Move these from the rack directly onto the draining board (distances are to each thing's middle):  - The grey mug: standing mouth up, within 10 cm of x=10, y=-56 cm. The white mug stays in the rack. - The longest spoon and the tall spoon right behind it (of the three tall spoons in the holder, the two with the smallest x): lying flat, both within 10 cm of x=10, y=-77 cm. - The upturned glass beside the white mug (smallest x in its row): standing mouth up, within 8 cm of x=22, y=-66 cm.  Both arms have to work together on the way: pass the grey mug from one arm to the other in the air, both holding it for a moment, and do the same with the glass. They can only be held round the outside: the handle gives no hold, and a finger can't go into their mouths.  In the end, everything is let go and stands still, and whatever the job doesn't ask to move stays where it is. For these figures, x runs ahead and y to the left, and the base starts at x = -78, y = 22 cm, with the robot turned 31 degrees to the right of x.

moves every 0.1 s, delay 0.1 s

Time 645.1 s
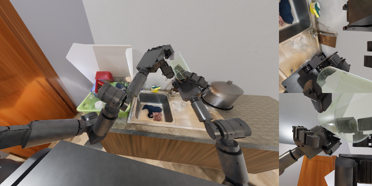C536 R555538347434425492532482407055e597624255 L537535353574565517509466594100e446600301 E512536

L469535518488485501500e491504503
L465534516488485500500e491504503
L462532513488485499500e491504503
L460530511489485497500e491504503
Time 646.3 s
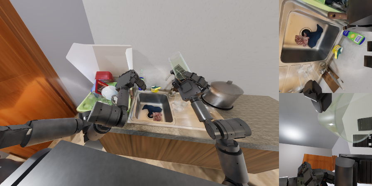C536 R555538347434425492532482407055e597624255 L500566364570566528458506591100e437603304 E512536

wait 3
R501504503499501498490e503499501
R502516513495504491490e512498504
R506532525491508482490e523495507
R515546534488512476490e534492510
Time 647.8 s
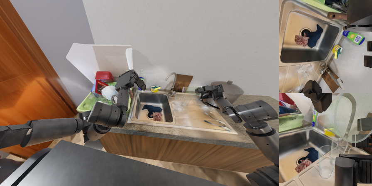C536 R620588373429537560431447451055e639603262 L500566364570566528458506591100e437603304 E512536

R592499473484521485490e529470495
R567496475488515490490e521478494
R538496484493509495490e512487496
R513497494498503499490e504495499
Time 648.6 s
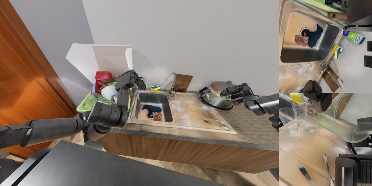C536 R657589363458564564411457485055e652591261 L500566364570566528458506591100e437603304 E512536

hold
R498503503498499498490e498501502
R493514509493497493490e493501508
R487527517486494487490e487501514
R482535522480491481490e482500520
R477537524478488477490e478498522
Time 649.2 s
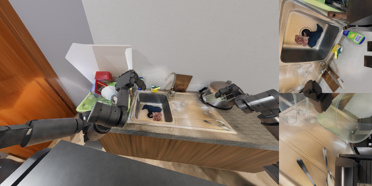C536 R654597367465580550406468485055e648591265 L500566364570566528458506591100e437603304 E512536

R475535523477487475490e475497523
R477528520479487474490e475496522
R479519518482488475490e477495519
R484512514486491480490e481495515
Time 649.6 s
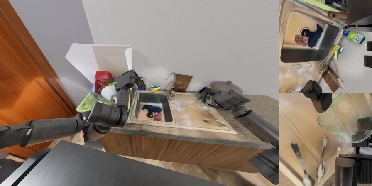C536 R644611376495599515404499472055e638590274 L500566364570566528458506591100e437603304 E512536

R490505509492494488490e488497508
R496501503498498496490e496499503
hold
hold
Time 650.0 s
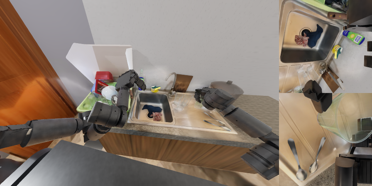C536 R640613380509599505407510464055e633589277 L500566364570566528458506591100e437603304 E512536

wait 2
R501513501e499506498
R501537501e495516494
R500542499e495518493
R499521499e498509496
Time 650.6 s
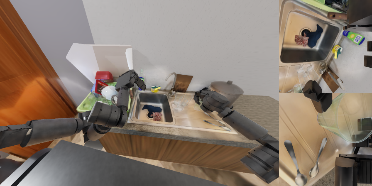C536 R641622379509599505407510465055e632592276 L500566364570566528458506591100e437603304 E512536

R500503500
hold
hold
hold
R500500500500500501540 L500500500500500500488
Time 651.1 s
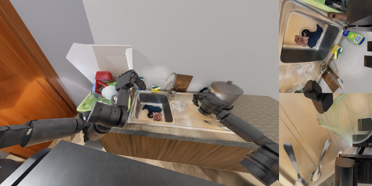C536 R641625379510599505407511465054e632594275 L500566364570566528458506591100e437603304 E512536

R500501500500500501540 L500500500500500500488
R499501500500500500540 L500500500500500500505
R500500500500500500539
R500500500500500500536
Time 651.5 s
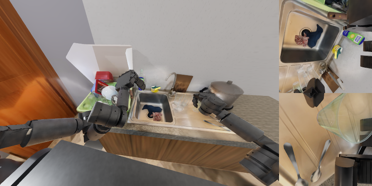C536 R641625380509599505407510465092e632594275 L500566364570566528458506591087e437603304 E512536

R500500500500500500514
hold
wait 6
R500489500503501502500e503498500
R500461500511505509500e507492501
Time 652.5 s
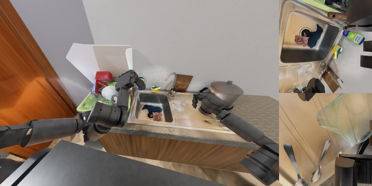C536 R640624380508599506407510465116e632593276 L500566364570566528458506591087e437603304 E512536

R500430498520509516500e511484502
R500412493525511520500e513479502
R500412486525510520500e513478502
R500427483522508517500e512482500
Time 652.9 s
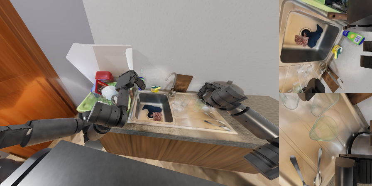C536 R640594378486592536403494478116e636587276 L500566364570566528458506591087e437603304 E512536

R501454487514504511500e508488500
R500483494504501504500e503496499
R499498499
hold
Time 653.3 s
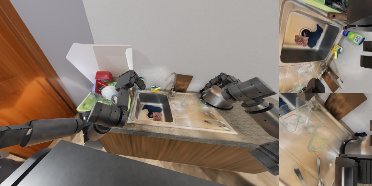C536 R640578374477582552403485482116e639583276 L500566364570566528458506591087e437603304 E512536

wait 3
L492509509498496504500e497498504
L468530532493486513500e490493513
L436547553488475521500e482486522
L407551558484466523500e476480527
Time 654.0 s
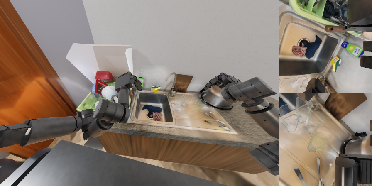C536 R640578374477582552403485482116e639583276 L490575373555577532444506583087e434601307 E512536

L392542547483463521500e475477527
L402525528486468516500e477479522
L435513513491479509500e485486513
L475504504497492502500e494495505
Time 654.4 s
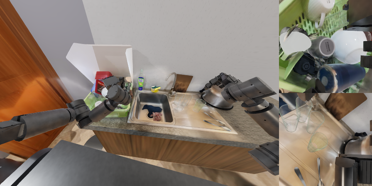C536 R640578374477582552403485482116e639583276 L449591390515594530411500545087e425593317 E512536

L496500501
hold
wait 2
L499509499501497501500e503503498
L497527497504492502500e507510492
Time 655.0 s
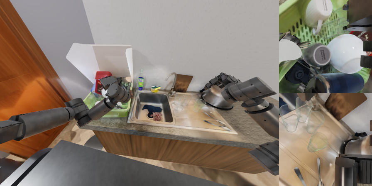C536 R640578374477582552403485482116e639583276 L445592391512595529409499541087e424593318 E512536

L494536495507490503500e510515488
L495528494506493504500e508512489
L498511496502497502500e503505495
hold
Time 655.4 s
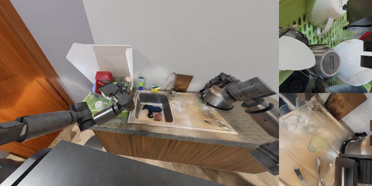C536 R640578374477582552403485482116e639583276 L443604389505593537405493531087e427597314 E512536

hold
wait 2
L500513501e500505496
L500538502e501514490
L499542500e501515489
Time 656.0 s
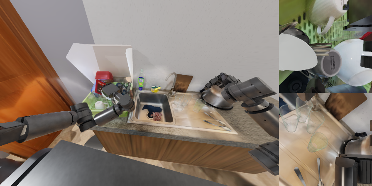C536 R640578374477582552403485482116e639583276 L443608390505592538405493530087e427598313 E512536

L499521498e500508494
L500504499
hold
hold
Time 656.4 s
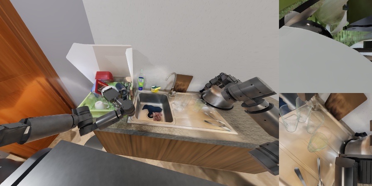C536 R640578374477582552403485482116e639583276 L443617389505593537405493530087e428602311 E512536

hold
L500500500500500500460
L500500500500500500460
L500500500500500500460
L500500500500500500460
